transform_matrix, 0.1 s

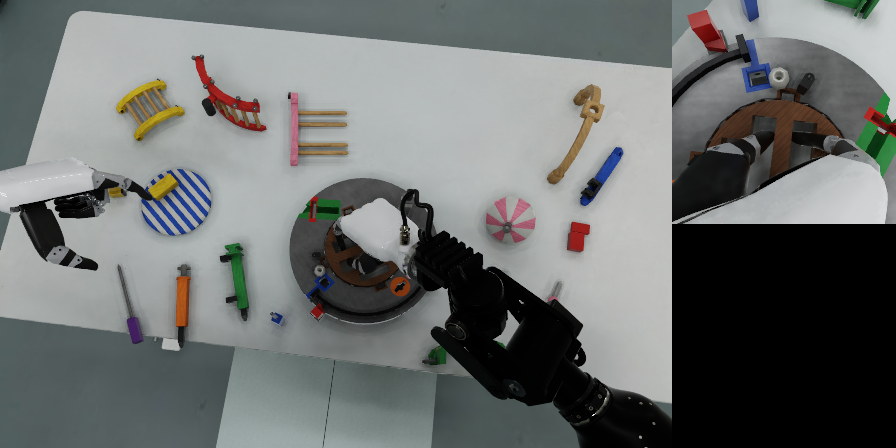R 367 11 2, -24 45 -86, 83 55 5, 13, tips -25 138 199, -32 171 214, -39 127 163, -60 130 156, -82 134 150. L 327 289 182, -44 -69 -57, 87 -48 -8, 91, tips 26 92 187, 23 213 189, 37 127 148, 58 132 142, 80 136 135. Camera 184 -1 773, 29 4 -96, 9 -100 -1
right matrix: -0.501 0.830 -0.245 0.367 0.699 0.555 0.451 0.011 0.510 0.055 -0.858 0.002; gripper: 0.013; thumb: -0.025 0.138 0.199; index: -0.032 0.171 0.214; middle: -0.039 0.127 0.163; ring: -0.060 0.130 0.156; little: -0.082 0.134 0.150
left matrix: 0.219 0.871 -0.440 0.327 0.532 -0.485 -0.695 0.289 -0.818 -0.082 -0.569 0.182; gripper: 0.091; thumb: 0.026 0.092 0.187; index: 0.023 0.213 0.189; middle: 0.037 0.127 0.148; ring: 0.058 0.132 0.142; little: 0.080 0.136 0.135

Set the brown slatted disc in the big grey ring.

right matrix: -0.507 0.822 -0.260 0.365 0.694 0.568 0.442 0.008 0.511 0.044 -0.859 0.000; gripper: 0.000
